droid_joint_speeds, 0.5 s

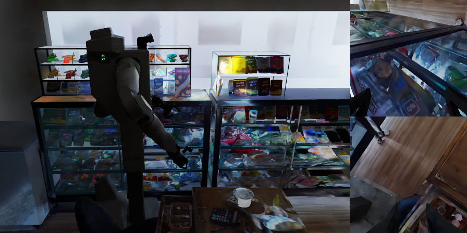R joints -22 -85 81 114 -71 -7 -10, 323 -358 -237, 44 31 -84, 43 -90 -10, 34. L joints -39 -3 6 -136 -89 -7 48, 352 248 -100, 75 1 -66, -66 1 -75, 89. Camera 62 -1807 640, 13 93 -34, 99 -14 0

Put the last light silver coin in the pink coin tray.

[0.13, 0.08, -0.35, 0.18, 0.20, -0.37, 0.09, 0.63, 0.00, 0.00, 0.00, 0.00, 0.00, 0.00, 0.00, 0.01]
